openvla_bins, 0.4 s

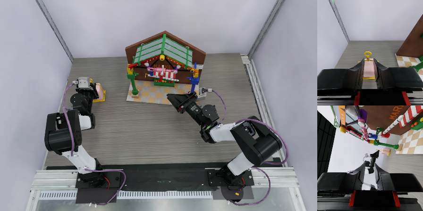R 54 -40 891, -64 -72 26, 2 32 95, 29. L -347 -111 1025, -4 -87 49, 100 -4 1, 27. Camera 966, -2 -50 -87

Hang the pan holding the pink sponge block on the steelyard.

128 128 128 128 128 128 85 128 124 130 128 128 128 80
